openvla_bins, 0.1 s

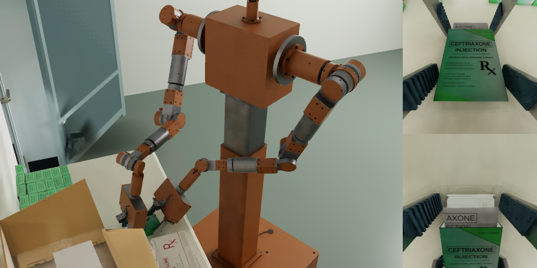R -267 359 1743, -19 86 48, -43 -51 74, 78. L -182 333 1774, -64 76 14, -43 -50 75, 83. Base. Camera 1303, 0 -83 -56

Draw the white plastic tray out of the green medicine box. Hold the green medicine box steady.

128 128 128 128 128 128 212 128 128 128 128 128 128 225 128 128 128
